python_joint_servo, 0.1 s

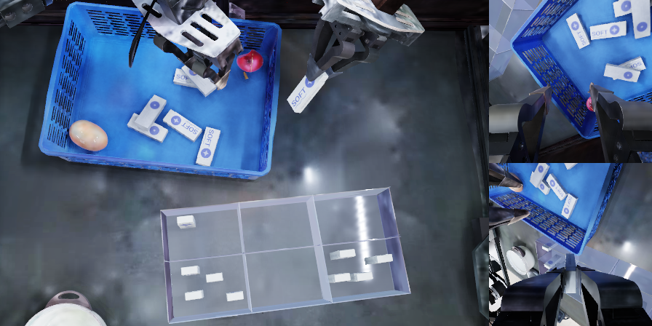R joints -54 10 2 39 78 16, 246 -112 207, -34 50 -79, 12 -82 -57, 8. L joints 40 30 -23 -20 77 -4, 266 20 156, -19 -29 -94, 66 67 -35, 39. Camera 1 0 729, 24 -4 -97, -1 -100 4
right.servo_j([-0.934, 0.173, 0.032, 0.677, 1.367, 0.276])
right.gripper.move(0.008)
left.servo_j([0.692, 0.518, -0.405, -0.352, 1.347, -0.078])
left.gripper.move(0.039)

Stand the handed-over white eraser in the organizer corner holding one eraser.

right.servo_j([-0.665, 0.186, -0.047, 0.451, 1.359, 0.094])
right.gripper.move(0.000)
left.servo_j([0.625, 0.449, -0.185, -0.072, 1.242, -0.365])
left.gripper.move(0.040)
